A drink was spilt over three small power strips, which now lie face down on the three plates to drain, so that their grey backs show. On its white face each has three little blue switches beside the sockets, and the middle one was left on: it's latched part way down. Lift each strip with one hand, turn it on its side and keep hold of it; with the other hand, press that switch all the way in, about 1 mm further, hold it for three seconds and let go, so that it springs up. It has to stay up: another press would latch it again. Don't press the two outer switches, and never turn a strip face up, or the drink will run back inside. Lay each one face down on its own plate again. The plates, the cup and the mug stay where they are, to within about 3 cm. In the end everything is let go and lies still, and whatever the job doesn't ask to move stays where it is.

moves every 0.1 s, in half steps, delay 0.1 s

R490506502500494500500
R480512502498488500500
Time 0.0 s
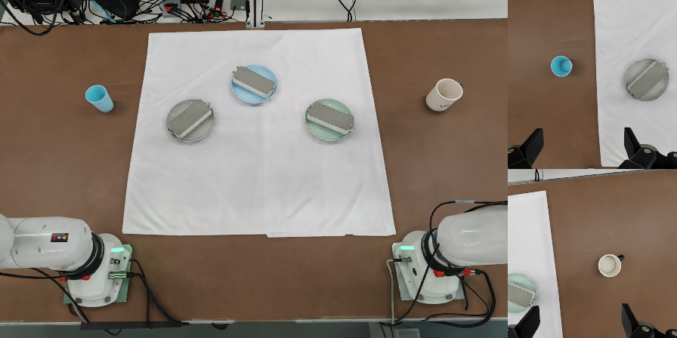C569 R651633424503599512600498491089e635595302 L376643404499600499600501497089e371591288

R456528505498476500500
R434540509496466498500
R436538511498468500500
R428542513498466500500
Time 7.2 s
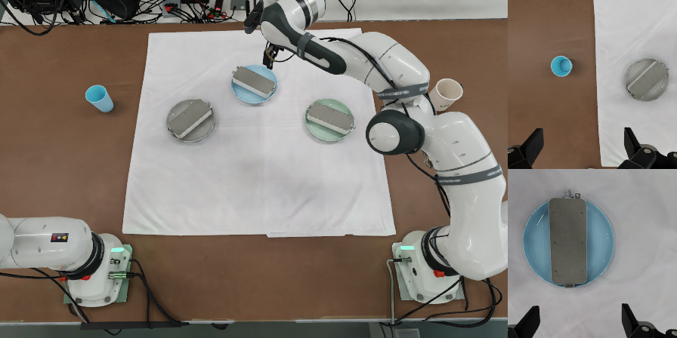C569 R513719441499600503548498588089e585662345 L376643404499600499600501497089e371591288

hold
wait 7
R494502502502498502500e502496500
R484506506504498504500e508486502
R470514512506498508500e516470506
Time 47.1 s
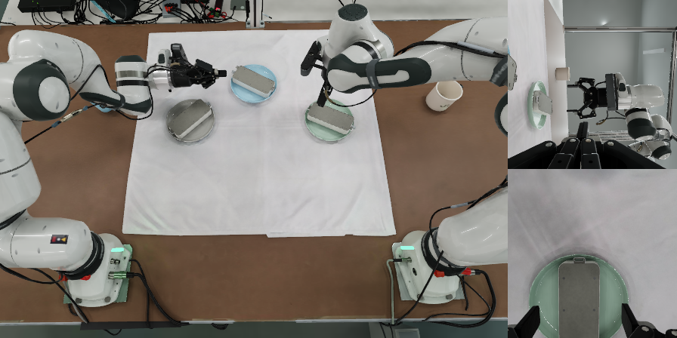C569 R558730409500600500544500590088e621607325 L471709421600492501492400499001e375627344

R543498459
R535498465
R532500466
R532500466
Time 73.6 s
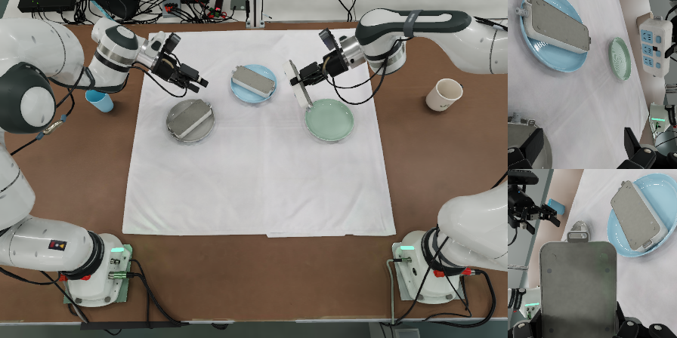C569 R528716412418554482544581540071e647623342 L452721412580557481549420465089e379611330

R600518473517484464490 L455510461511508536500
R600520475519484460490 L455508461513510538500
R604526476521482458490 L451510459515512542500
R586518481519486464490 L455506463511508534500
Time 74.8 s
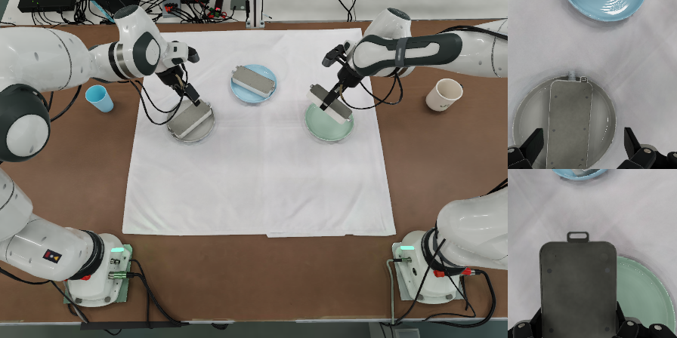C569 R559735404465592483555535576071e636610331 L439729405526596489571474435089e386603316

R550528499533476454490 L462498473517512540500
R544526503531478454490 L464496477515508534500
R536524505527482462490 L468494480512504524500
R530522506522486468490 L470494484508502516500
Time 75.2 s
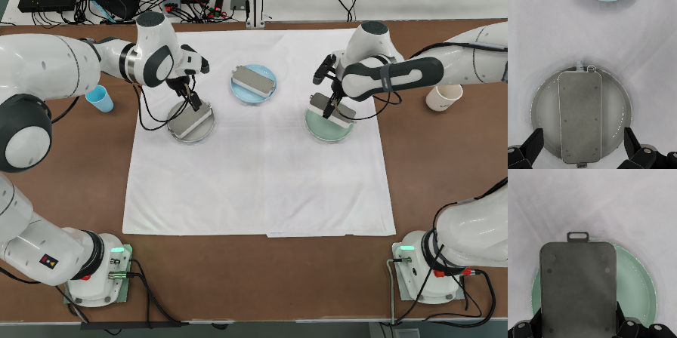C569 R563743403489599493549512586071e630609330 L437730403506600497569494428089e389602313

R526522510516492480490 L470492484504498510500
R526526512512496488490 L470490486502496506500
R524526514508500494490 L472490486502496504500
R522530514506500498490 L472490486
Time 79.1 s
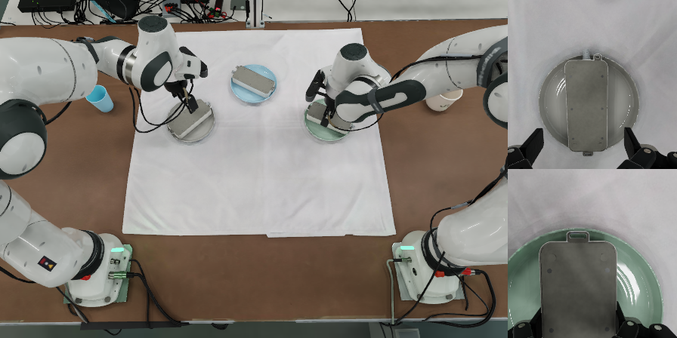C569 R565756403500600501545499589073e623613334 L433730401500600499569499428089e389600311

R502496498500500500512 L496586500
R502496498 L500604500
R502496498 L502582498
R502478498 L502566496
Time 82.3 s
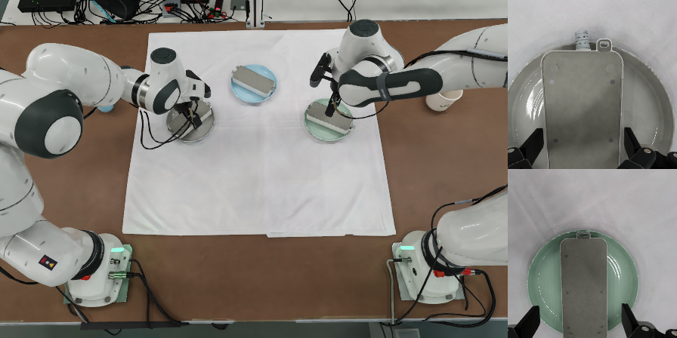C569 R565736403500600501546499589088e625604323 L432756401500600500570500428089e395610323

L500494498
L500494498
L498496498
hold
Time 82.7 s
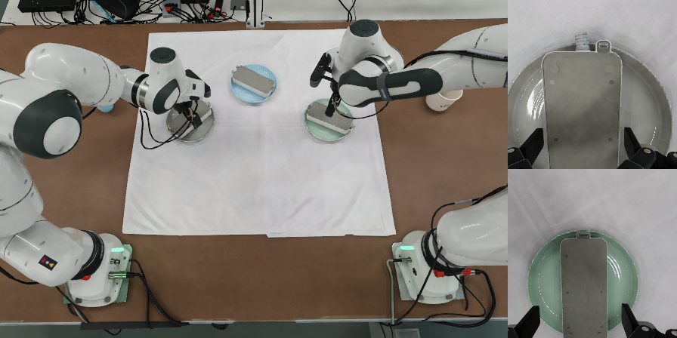C569 R565736403500600501546499589088e625604323 L432755401501600500570500428089e395609322

hold
R492498504498502504460 L500500498500498500460
R488496504496504508460 L500500500500498500460
R472488510490510518460 L500500500500498500460
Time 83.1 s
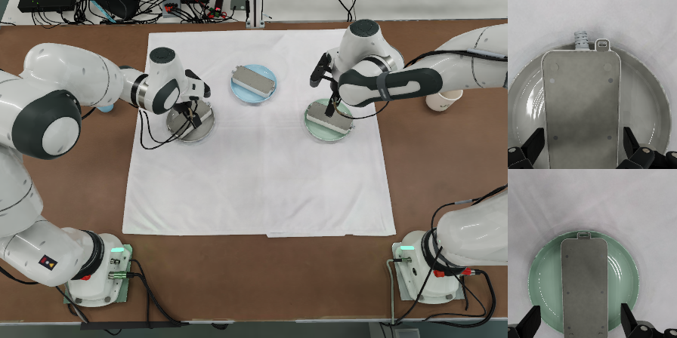C569 R564736402499600500546500589078e625604323 L432755401501600500570499428079e395609322

R460482517484516528460 L500500500500498500460
R446474525477520536460 L500498500500498500460
R436474529475522540460 L500498500500498500460
R426476531471524542471 L500478500
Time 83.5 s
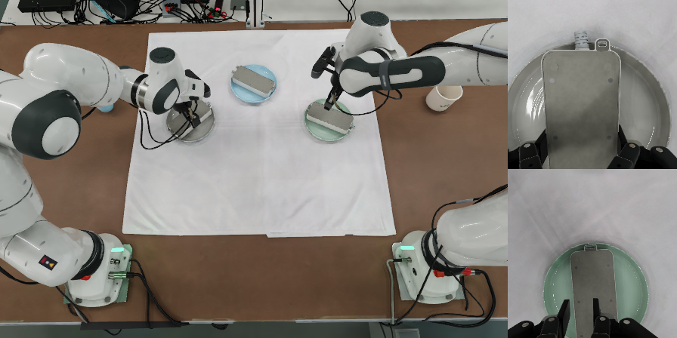C569 R559731403483598493553515583013e627605324 L432755400501600500570499428071e395609322

R418482531469524546487 L500460500
R418486531469522544494 L502430500
R420488531469520544500 L502406500498498498490
R432492527473516536500 L502406500498496496490
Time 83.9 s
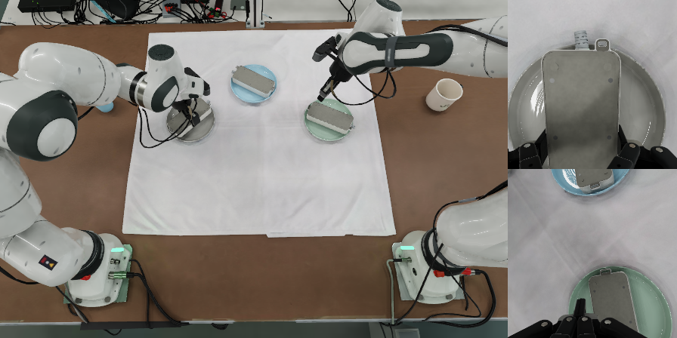C569 R551726406465593486558533575000e630607327 L432751401501600500570499428071e393607320

R434490527473516536500 L512402504494494488490
R432486525473518538500 L520404506490490478490
R438488523476514534500 L522422508490492478490
R440486523476516534500 L534426518490492474490
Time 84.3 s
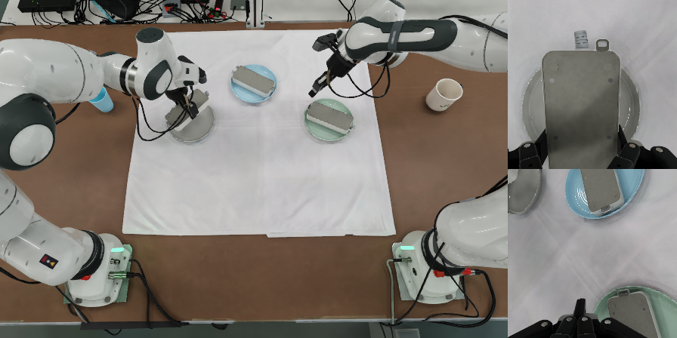C569 R543724408450584481558549565000e634611333 L434737400508600497573492432071e389602314

R438484525473516536500 L550428525488490470490
R442484523478514534500 L554438527488490472490
R442484523475514536500 L566440531488490470490
R442484525475516538500 L573442535486488468490
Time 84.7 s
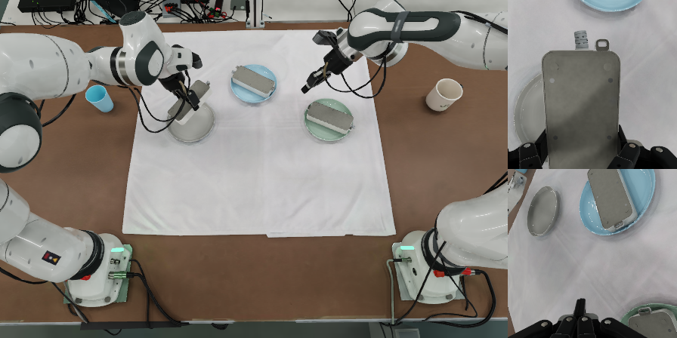C569 R536721410437575479555562555000e637615337 L439727401523597492575477438071e386600312

R446486523477516536500 L569450535488490470490
R446484525475518538500 L575454539486490468490
R444484527475520540500 L583460543485488464490
R450486527477516536500 L573472543486490470490
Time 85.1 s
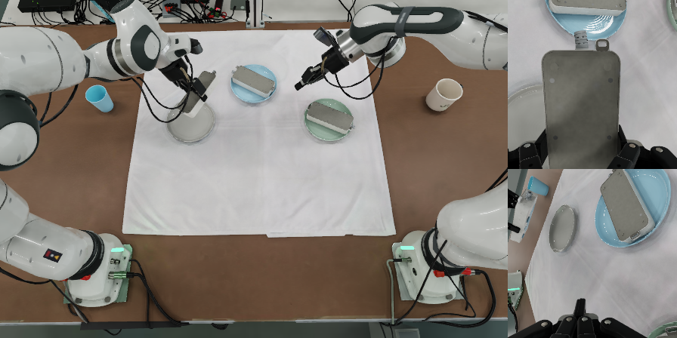C569 R529717412425562478549575544000e640620341 L449719403540591489574461445071e385601313

R448486529477518538500 L579480547487490466490
R446484531475522542500 L587482549485488462490
R456488527479518536500 L571490543486490470490
R456486527477520538500 L573494545487490466490
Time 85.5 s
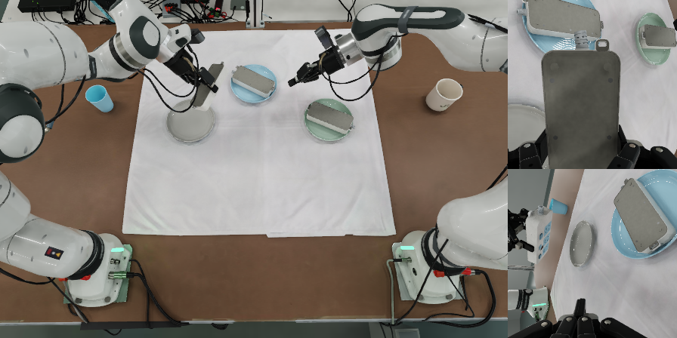C569 R523715413415548480540585533000e644625345 L459714407556582487570445454071e385603317

R454484527473522542500 L577496547485488462490
R452480529471526548500 L585496547483484454490
R452480529469526550500 L585500547481484452490
R456484529469526552500 L581502547481484450490
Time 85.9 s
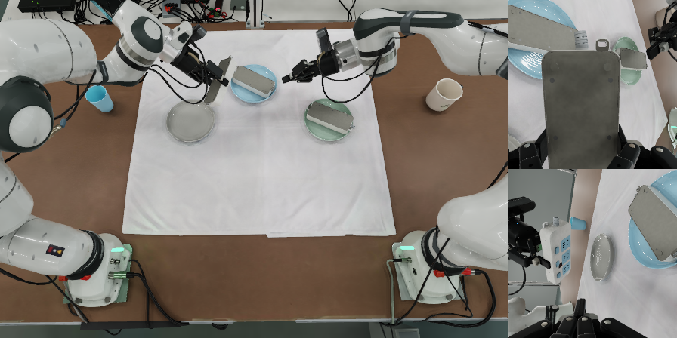C569 R516711416405528486526595518000e649634349 L471712411574566487559427465071e385607324

R460484527469526550500 L579502547481484450490
R464484527473522544500 L573500545481482450490
R466486525479520536500 L567500543481482450490
R476488524486514526500 L549500535487488462490
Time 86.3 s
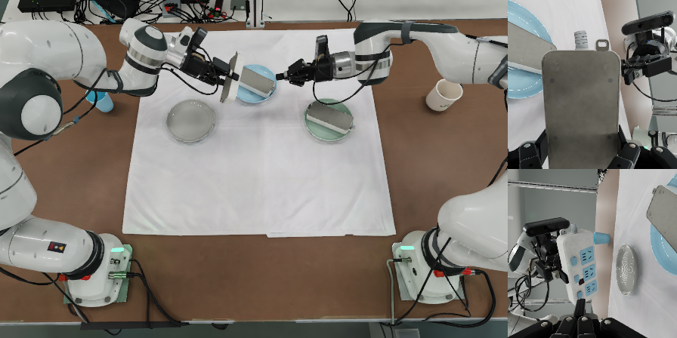C569 R512710417401511492510599506000e653643353 L480713414587548489545414477071e384612330

R478488524490510518500 L542498533487490462490
R480488524492506512500 L538494533487488462490
R482490522494506510500 L536492531489490466490
R482494520494504508500 L532496528489490466490
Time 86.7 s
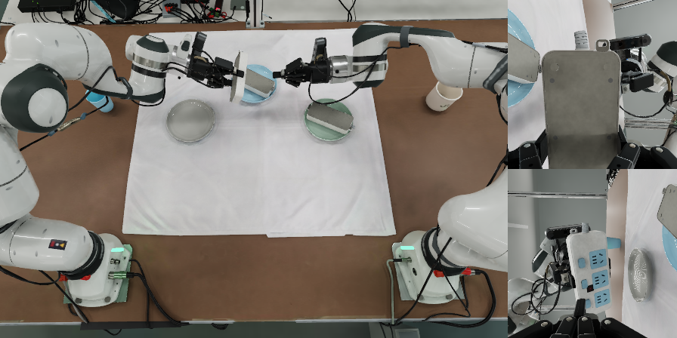C569 R510708418400504495504600503000e655649355 L485713416595532493531406486071e383617336

R480500518494504506500 L532496526489488464490
R480502518494504506500 L530494526489488462490
R478504518494504506500 L528496524487488460490
R478504518492504506500 L526498522487488460490
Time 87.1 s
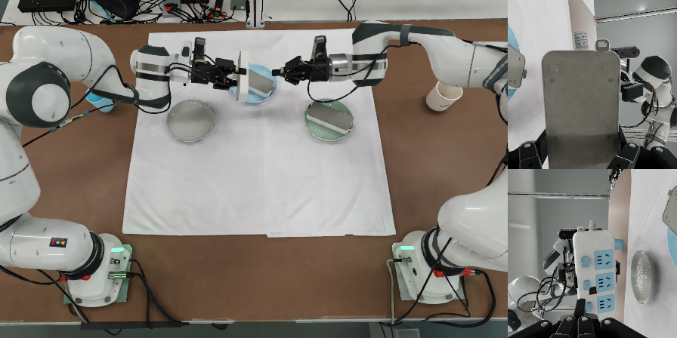C569 R509706419400503496503600503000e654649355 L489712418599517498516402494071e381621340

R480506518492504506500 L520498522489490466490
R482506518492504506500 L518498522492492472490
R484508518492504504500 L514496522496494480490
R486508518492504504500 L512494520498496486490
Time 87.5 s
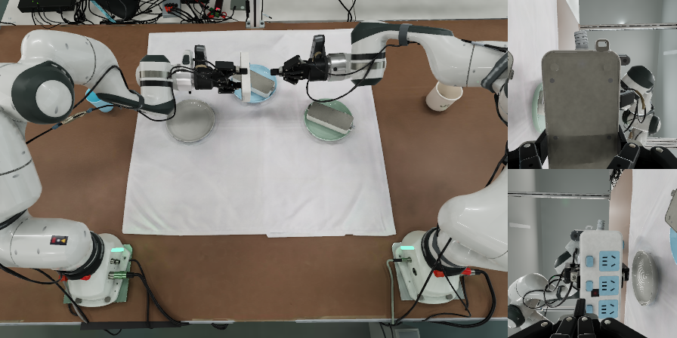C569 R508706419400503496503600503000e653649355 L491712418600503503503400500071e379626343

R486508516492504504500 L510492518500498490490
R486508512492504506500 L508492516500500492490
R490508508494502504500 L508494514500500492490
R494506504 L506496514500500492490
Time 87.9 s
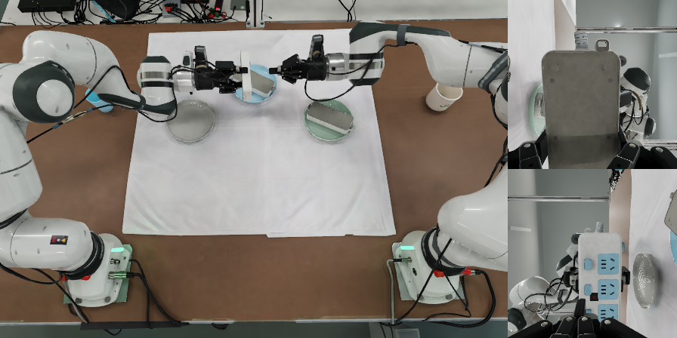C569 R506706421400502497502600501000e653651356 L491712419600501504501400500071e379627344

L506498512500500494490
L504502510
R502496498 L504502506
R502496494
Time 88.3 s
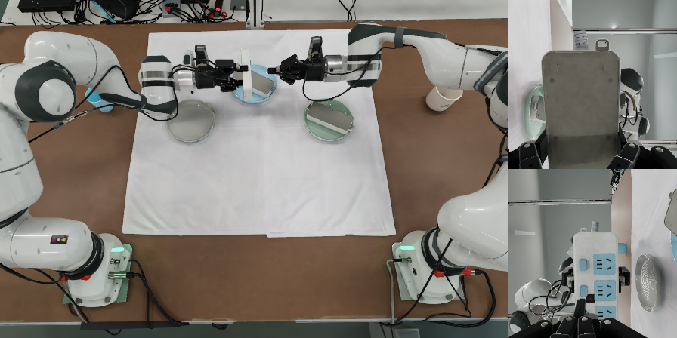C569 R506707422400500498500600499000e653654357 L492711421600498504498400500071e379629345

R504500494
R504502494
R506504494 L498498496
R506504494 L498500496
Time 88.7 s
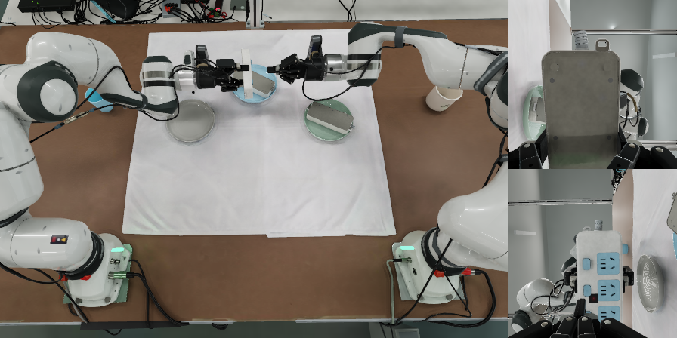C569 R505706422400499498499600499000e653654357 L492711421600497504497400500071e379630346

R506504494 L498500496
R504502494 L498500496
R504502494 L498500496
R504502494 L498500496
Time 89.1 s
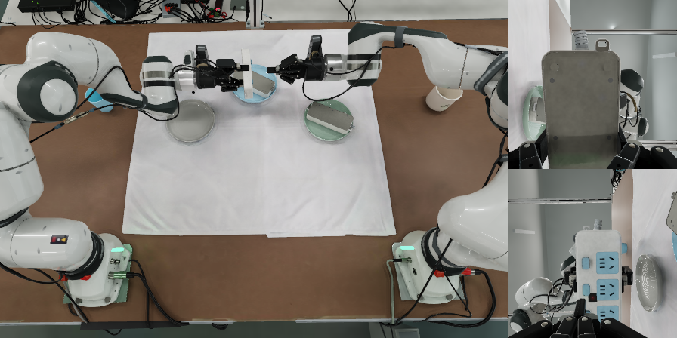C569 R505706422400500498500600500000e653654357 L492711421600497504497400500071e379630346

R504504494 L498500496
R504504494 L498500496
R504504494 L498500496
R502502494 L498500496
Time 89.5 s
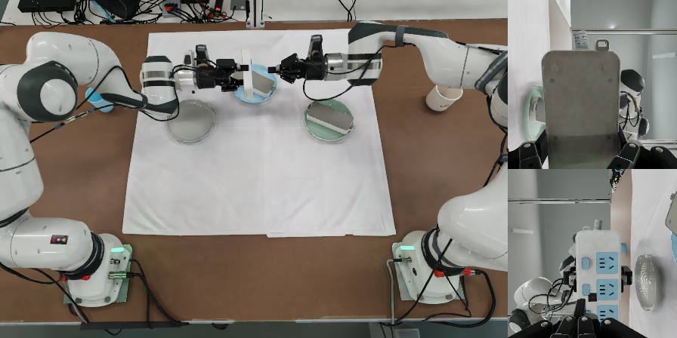C569 R506706422400501498501600500000e653653356 L492711421600497504497400500071e379630346

R502500496 L498500496
L498500496
R480500500 L498500496
R460500499 L498502496
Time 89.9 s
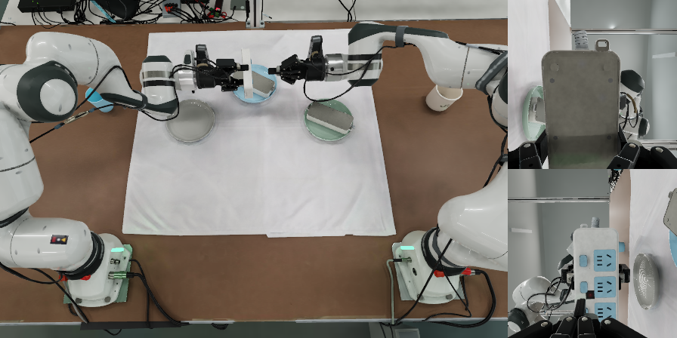C569 R506707421400502497502600500000e652652356 L492711421600497504497400500071e379630346

R460500499 L498502496
R448502503 L498504496
R444500511 L498504498
R444498517
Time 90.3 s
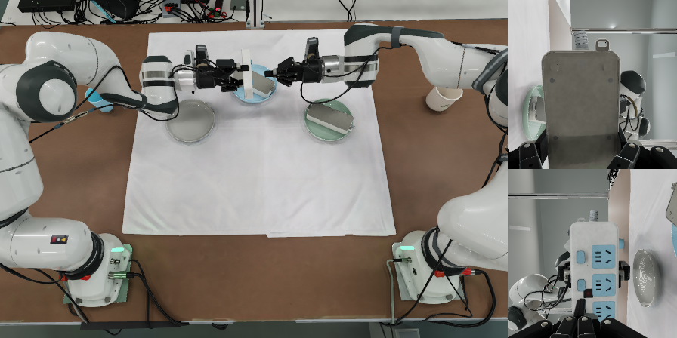C569 R502707418400503496503600500000e650652357 L492711421600498504498400500071e379629345

R450498521498504504500
R454498523498506506500
R460500525498506506500
R464502525498506508500
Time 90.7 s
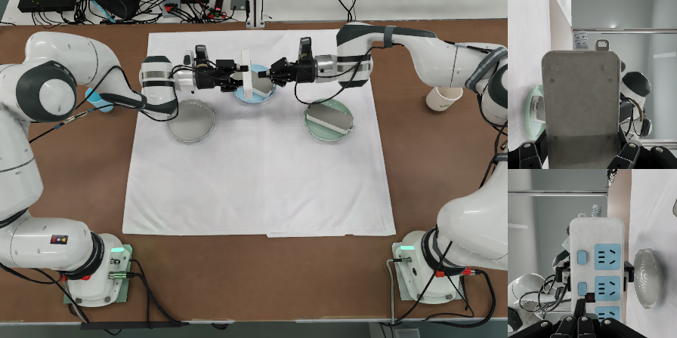C569 R497707417400504495504600501000e647652357 L492711421600498504498400500071e379629345

R464502525496506508500
R466502525496506508500
R466504525496506508500
R468506526496506508500
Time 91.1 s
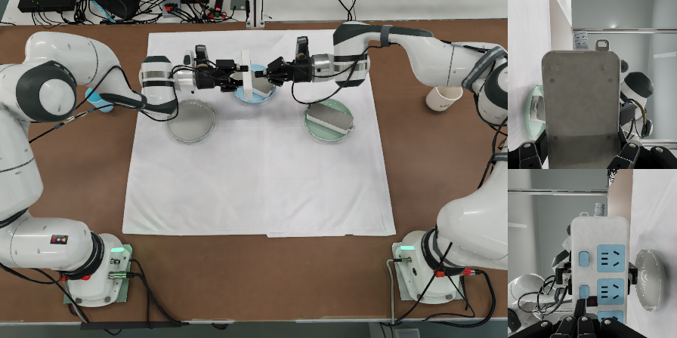C569 R495706417400504494504600502000e645652358 L492712421600498504498400500071e379629345

R472508526496506508500
R476508526496508508500
R478508526496508508500
R480506526496508508500
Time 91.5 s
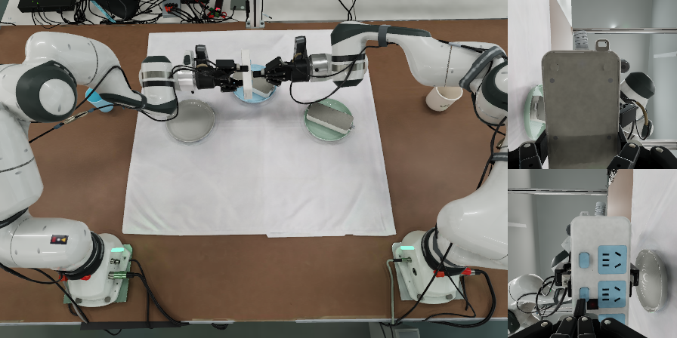C569 R493707418400505494505600502000e643653358 L492712421600498504498400500071e379629345

R482504522496506510500
R486504518496506508500
R490500510498504508500
R494496504 L504496498
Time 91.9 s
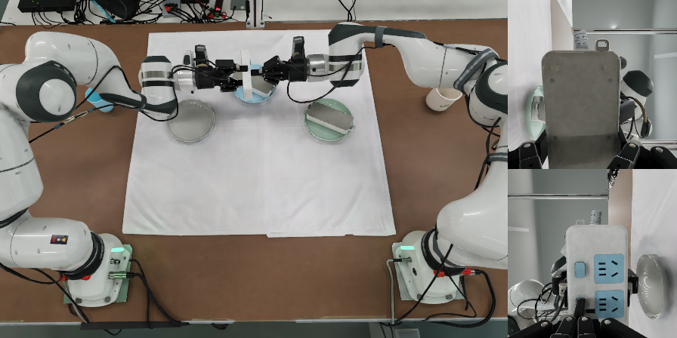C569 R491708420400503497503600500000e642656359 L491712421600499504499400500071e379629345

R496494500 L504496498
R498492496 L506496496
R498492494 L506496496
R498494494 L508496496
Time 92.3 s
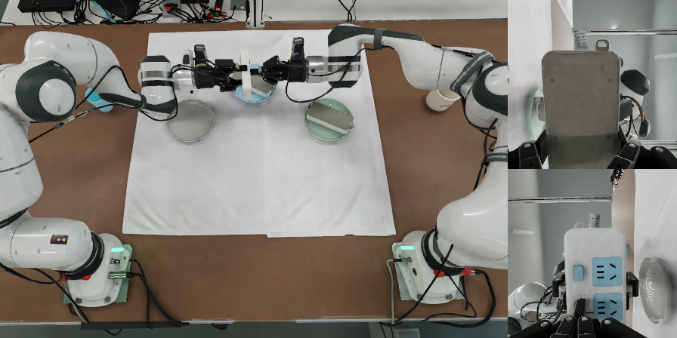C569 R491708421400500498500600499000e642659360 L491712421600499505499400500071e379629345

R498494494 L508498494
R500496492 L508498494
R500496492 L508500494
R500496492 L508500494
R500496492 L508500494
R500496492 L508500494
R500496492 L508500494
R500496492 L508500494
R500496492 L508500494
R500496492 L508500494
R500496492 L508500494
R500496492 L508500494
R500496492 L508500494
R500496492 L508500494
R500496492 L508500494
R500496492 L508500494
R500496492 L508500494
R500496492 L508500494
R500496492 L508500494
R500496492 L508500494
R500496492 L508500494
R500496492 L508500494
R500496492 L508500494
R500496492 L508500494
R500496492 L508500494
R500496492 L508500494
R500496492 L508500494
R500496492 L508500494
R500496492 L508500494
R500496492 L508500494
R500496492 L508500494
R516496492 L508500494
R534496493 L508500494
R550496493 L508500494
R562500491 L504502498
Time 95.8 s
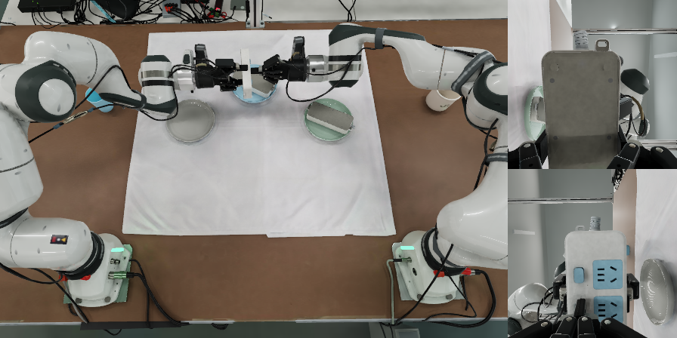C569 R492707422400499499499600500000e643658359 L492711420600498504498400500071e379629345

R566502487 L496506502
R564506485500496496500 L488506510
R558506481500494494500 L482506514
R550506479500494494500 L484506514
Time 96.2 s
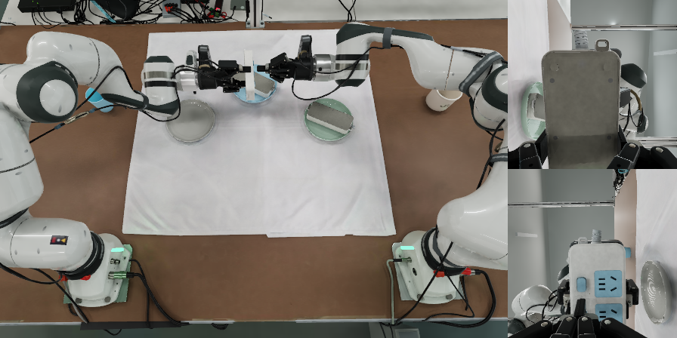C569 R497707424400498500498600499000e647658359 L494711419600498503498400500071e379629345

R546506479502494494500 L486504512
R544508479502494492500 L492502508
R544508479502494492500
R544508479502494494500
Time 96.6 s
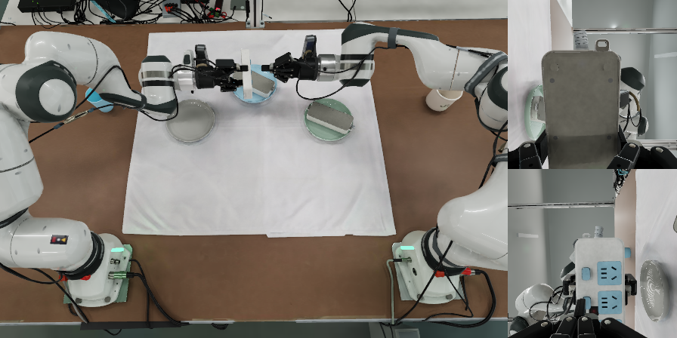C569 R501706424400498500498600499000e650658358 L491712421600499504499400500071e379629345

R540508479502492494500 L504498498
R534508479500492494500 L504498498
R530510478500494492500 L504498498
R528512478500494492500 L504498498
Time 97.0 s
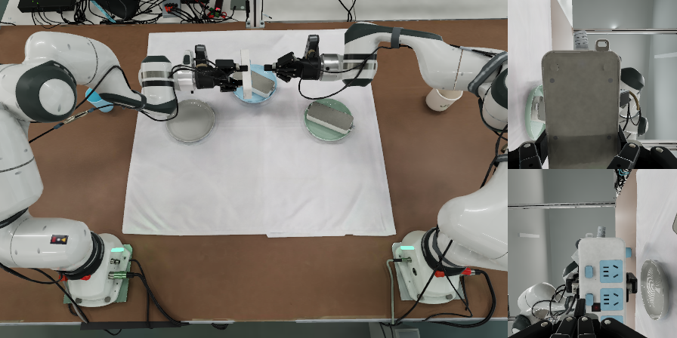C569 R503706424400497500497600499000e651657358 L491712421600499504499400500071e379629345

R526512478500494492500 L504498498
R528512480502494492500
R526512482502494492500
R520510486500494494500
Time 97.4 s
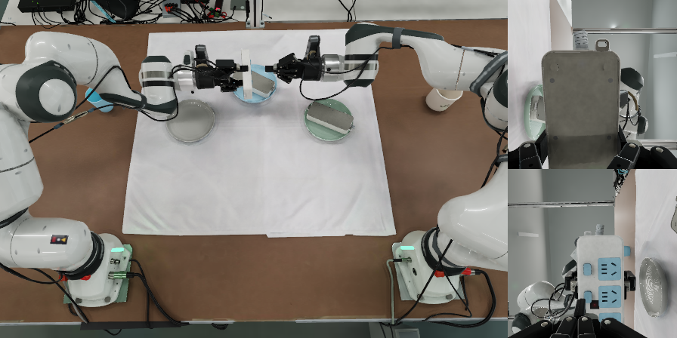C569 R504706423400498500498600499000e652656357 L492711421600498504498400500071e379629345

R512508490500496494500
R502504494
R494502498
R492500500
